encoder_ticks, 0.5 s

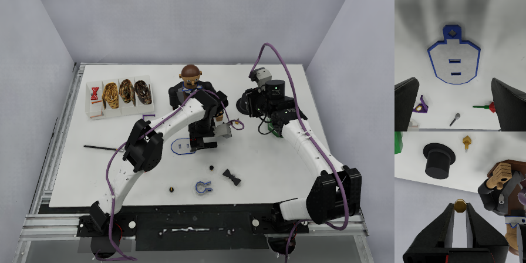R joints 12 79 63 -19 -4 -8, 389 -214 191, 78 23 -58, -34 94 -8, 17. L joints -47 137 126 -79 0 38, 315 3 54, -1 0 -100, -100 -9 1, 91. Camera -170 17 962, 50 -3 -87, -2 -100 3
2187,2942,2762,1827,2006,1962,17,1515,3609,3480,1155,2050,2479,91

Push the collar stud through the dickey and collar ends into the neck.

2187,2942,2761,1827,2006,1962,0,1516,3606,3399,1243,2050,2474,92
